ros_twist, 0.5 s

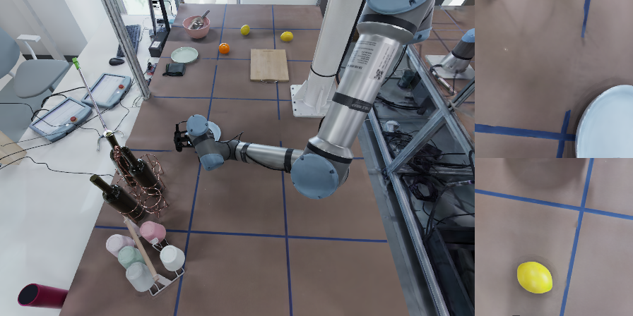R 447 -786 244, -1 4 -100, 17 -98 -4, 88. L 598 429 82, 13 -35 -93, 19 -91 37, 88. Camera 383 1102 1001, 4 -56 -83, -100 -5 -1

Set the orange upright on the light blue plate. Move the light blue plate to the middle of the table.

right_twist: {linear: {x: 0.000, y: 0.000, z: 0.000}, angular: {x: 0.00, y: 0.00, z: 0.00}}
right_gripper: {position: 0.088}
left_twist: {linear: {x: -0.006, y: -0.021, z: -0.006}, angular: {x: -0.03, y: 0.01, z: 0.01}}
left_gripper: {position: 0.088}
